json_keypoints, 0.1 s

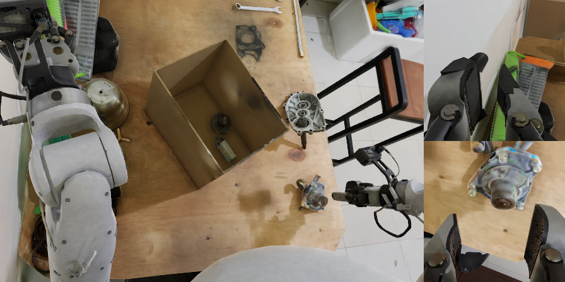R 236 -389 123, 22 33 -92, 20 -94 -29, 56. L 487 304 419, 95 31 0, 31 -95 0, 8. Camera 151 192 848, 29 -30 -91, -9 -96 28
{"right": {"points": [209.8, -428.2, 233.6, 228.5, -352.9, 134.4, 243.8, -424.3, 112.4]}, "left": {"points": [373.2, 267.0, 419.1, 491.6, 291.2, 419.0, 483.0, 317.3, 419.1]}}

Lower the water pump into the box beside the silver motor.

{"right": {"points": [205.7, -434.6, 228.2, 225.4, -358.6, 129.6, 240.0, -430.6, 107.0]}, "left": {"points": [373.1, 267.1, 418.9, 491.3, 291.7, 418.8, 483.0, 317.1, 418.9]}}
